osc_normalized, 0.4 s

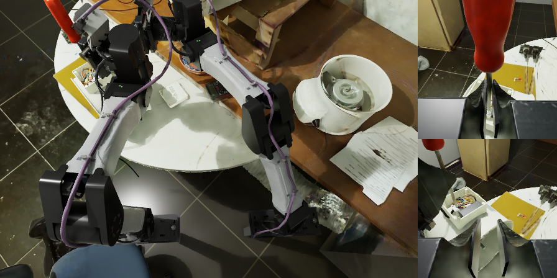R 460 221 292, 8 100 -1, 100 -8 -2, 21. L 401 310 309, 52 86 -2, 86 -52 -2, 5. Camera -44 24 798, 38 -2 -92, -5 -100 0

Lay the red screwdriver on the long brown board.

[0.000, 0.000, 0.000, 0.000, 0.000, 0.000, -0.04, -0.010, 0.000, -0.024, -0.003, 0.002, 0.000, 1.00]
